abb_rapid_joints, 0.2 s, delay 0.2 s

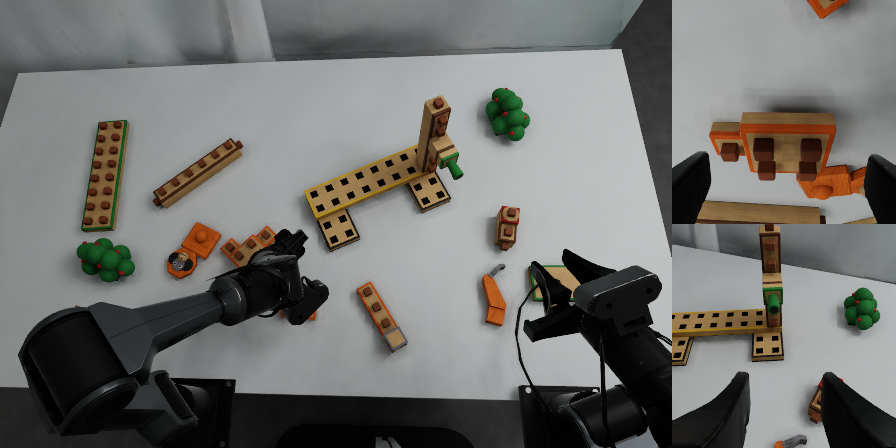R joints 20 20 -24 1 34 -1, 179 -233 259, 84 33 -43, 35 -93 -4, 39. L joints -49 93 -41 40 52 60, 239 194 72, 35 36 -86, -72 69 0, 85. Camera -2 -2 869, 37 8 -93, 2 -100 -8
T_ROB_R: MoveAbsJ [19.7,19.9,-23.6,0.8,34.2,-0.9], vmax, fine, tool0;
T_ROB_R: g_MoveTo 39.3;
T_ROB_L: MoveAbsJ [-49.0,92.9,-40.9,39.5,52.2,59.7], vmax, fine, tool0;
T_ROB_L: g_MoveTo 84.7;

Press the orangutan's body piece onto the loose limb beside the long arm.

T_ROB_R: g_MoveTo 39.1;
T_ROB_L: MoveAbsJ [-46.0,96.3,-38.6,43.8,46.8,56.4], vmax, fine, tool0;
T_ROB_L: g_MoveTo 85.0;
